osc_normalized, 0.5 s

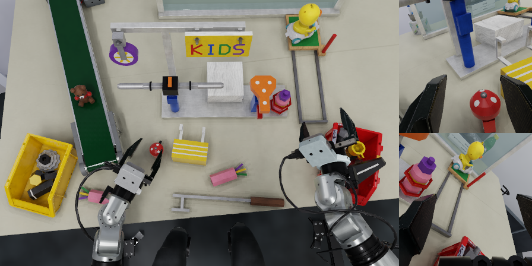R 357 -253 158, 99 2 -17, 13 -71 70, 81. L 321 127 83, 89 -45 -9, -46 -87 -20, 49. Camera 138 14 821, 28 0 -96, -2 -100 0

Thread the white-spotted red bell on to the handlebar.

[0.000, 0.000, 0.000, 0.000, 0.000, 0.000, -0.99, -0.108, 0.012, -0.154, -0.129, 0.250, 0.111, -0.18]
